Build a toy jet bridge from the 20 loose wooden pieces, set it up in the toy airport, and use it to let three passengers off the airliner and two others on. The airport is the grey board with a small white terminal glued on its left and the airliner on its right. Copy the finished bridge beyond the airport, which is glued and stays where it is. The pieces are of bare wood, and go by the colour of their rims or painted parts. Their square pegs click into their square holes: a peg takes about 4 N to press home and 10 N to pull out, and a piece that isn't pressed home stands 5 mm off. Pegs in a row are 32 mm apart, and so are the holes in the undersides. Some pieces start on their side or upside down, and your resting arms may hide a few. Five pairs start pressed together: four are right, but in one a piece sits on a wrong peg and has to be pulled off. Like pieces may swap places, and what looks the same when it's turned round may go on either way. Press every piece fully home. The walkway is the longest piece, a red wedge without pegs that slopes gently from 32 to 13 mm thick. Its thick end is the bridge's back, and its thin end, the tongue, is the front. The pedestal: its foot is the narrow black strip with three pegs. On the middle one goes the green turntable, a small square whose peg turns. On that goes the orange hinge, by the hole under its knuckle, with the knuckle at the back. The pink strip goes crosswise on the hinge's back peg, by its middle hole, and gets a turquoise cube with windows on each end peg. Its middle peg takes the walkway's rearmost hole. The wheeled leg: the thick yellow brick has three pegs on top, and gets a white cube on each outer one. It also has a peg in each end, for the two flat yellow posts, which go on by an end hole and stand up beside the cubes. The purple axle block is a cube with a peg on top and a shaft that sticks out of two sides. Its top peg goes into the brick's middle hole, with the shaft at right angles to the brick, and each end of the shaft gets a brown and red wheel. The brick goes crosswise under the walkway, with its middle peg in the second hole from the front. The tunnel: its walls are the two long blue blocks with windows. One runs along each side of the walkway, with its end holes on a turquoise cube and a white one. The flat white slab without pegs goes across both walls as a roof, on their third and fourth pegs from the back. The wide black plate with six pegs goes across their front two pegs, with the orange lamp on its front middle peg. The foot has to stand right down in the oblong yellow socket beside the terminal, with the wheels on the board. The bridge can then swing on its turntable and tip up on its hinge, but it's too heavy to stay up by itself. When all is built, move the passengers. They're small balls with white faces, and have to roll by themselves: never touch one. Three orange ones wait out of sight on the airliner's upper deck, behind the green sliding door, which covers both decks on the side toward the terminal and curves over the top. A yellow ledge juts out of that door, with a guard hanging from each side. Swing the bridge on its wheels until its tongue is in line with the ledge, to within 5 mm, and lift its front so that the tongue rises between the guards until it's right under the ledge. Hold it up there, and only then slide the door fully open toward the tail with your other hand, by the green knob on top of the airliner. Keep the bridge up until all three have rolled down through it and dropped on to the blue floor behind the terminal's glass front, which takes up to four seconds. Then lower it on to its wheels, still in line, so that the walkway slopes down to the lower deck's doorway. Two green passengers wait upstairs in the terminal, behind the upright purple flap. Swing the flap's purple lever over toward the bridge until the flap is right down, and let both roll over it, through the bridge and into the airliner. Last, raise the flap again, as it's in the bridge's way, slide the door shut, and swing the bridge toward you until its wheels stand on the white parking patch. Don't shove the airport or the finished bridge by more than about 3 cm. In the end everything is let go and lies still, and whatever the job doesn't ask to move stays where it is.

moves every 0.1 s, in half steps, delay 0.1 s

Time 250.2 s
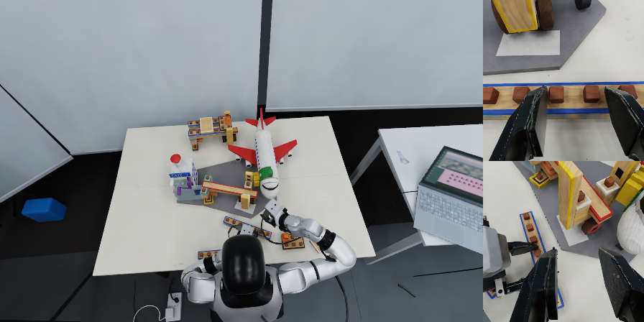C559 R512747340441561552564497577036e574721292 L500780333528551581594500467051e443761282

hold
L498500503499500497481
L498500503498500499481
L499500502498500499487
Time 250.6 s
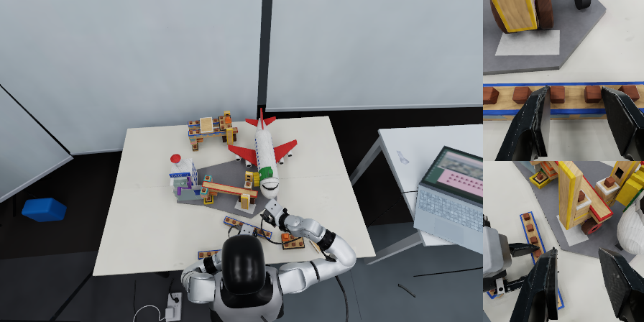C559 R512747340441561552564497577036e574721292 L500780333529551581594500467045e443761282

L499500502500498500487
L499500502500498500487
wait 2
L496470502
L494440503
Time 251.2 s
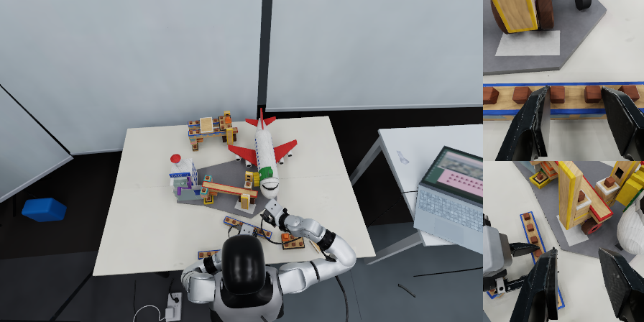C559 R512747340441561552564497577036e574721292 L500780333528551581595499468045e442761282

L472430511503502502490
L452438518504502505490
L435452524505500508490
L434452526506500506490
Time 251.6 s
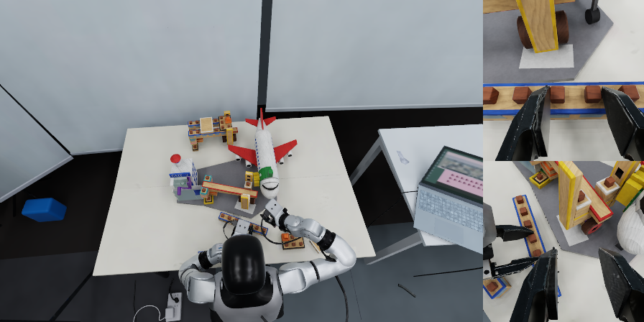C559 R512747340441561552564497577036e574721292 L494771336526552581595502468045e439758286

L434454528506500506490
L433454530506500506490
L425442537508500507490
L412432543509498508490
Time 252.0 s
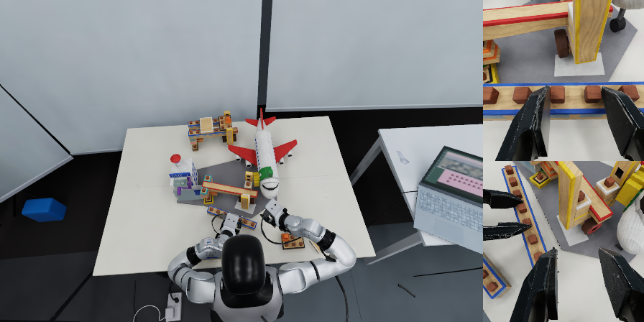C559 R512747340441561552564497577036e574721292 L481765341523552582595507468045e430750287

L410414549515494506490e454438496
L417406553514492504490e466442498
L427396557516488500490
L428390559518486501490
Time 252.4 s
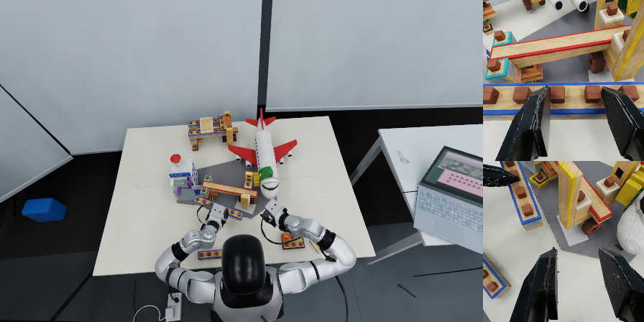C559 R512747340441561552564497577036e574721292 L467752348520548586595513471045e422740287

L443384557518484497490
L449382556519482495490
L471392564509480493490
L483406571500478493490
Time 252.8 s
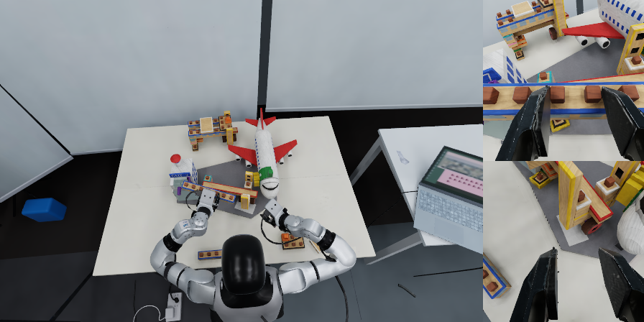C559 R512747340441561552564497577036e574721292 L460733358514539591597515479045e422730292

L512466565480482495490
L528526551464488497490
L526544531468492499490
L525544524472494500490e548504537
